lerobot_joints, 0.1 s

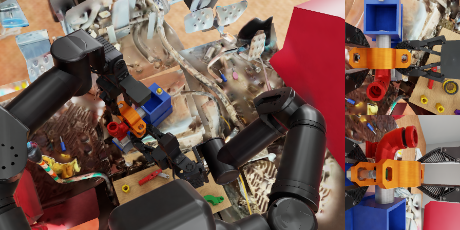R joints 98 -136 -42 -120 -63 -33 -62, 444 -53 164, 87 38 -31, 40 -92 0, 38. L joints 69 173 65 -65 24 -15 -79, 496 -31 265, -5 0 -100, -40 92 2, 38. Camera 7 4 1167, 41 -16 -90, -38 -93 0
{"right_j1.pos": 97.5, "right_j2.pos": -136.1, "right_j3.pos": -42.3, "right_j4.pos": -120.5, "right_j5.pos": -62.9, "right_j6.pos": -32.9, "right_j7.pos": -62.4, "right_grip.pos": 37, "left_j1.pos": 69.1, "left_j2.pos": 173.1, "left_j3.pos": 65.4, "left_j4.pos": -64.7, "left_j5.pos": 24.2, "left_j6.pos": -14.6, "left_j7.pos": -78.9, "left_grip.pos": 37}

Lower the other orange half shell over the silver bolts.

{"right_j1.pos": 97.5, "right_j2.pos": -136.1, "right_j3.pos": -42.3, "right_j4.pos": -120.5, "right_j5.pos": -62.9, "right_j6.pos": -32.9, "right_j7.pos": -62.4, "right_grip.pos": 0, "left_j1.pos": 69.4, "left_j2.pos": 172.9, "left_j3.pos": 65.9, "left_j4.pos": -65.0, "left_j5.pos": 24.2, "left_j6.pos": -14.3, "left_j7.pos": -79.0, "left_grip.pos": 0}
